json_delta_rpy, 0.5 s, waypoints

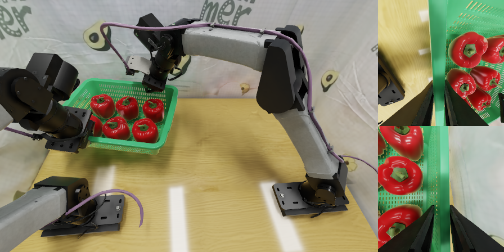R 372 152 128, 27 44 -86, 96 -20 20, 26. L 160 304 133, 27 5 -96, 95 -20 26, 16. Camera -99 62 528, 59 -7 -80, -8 -100 3

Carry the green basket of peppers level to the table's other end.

{"right": {"position": {"x": 10.0, "y": 3.8, "z": 15.9}, "rotation": {"roll": 1.7, "pitch": -3.2, "yaw": 0.8}, "grip": 0.23}, "left": {"position": {"x": 7.5, "y": 3.2, "z": 10.3}, "rotation": {"roll": 0.8, "pitch": -2.9, "yaw": 0.3}, "grip": 0.12}}
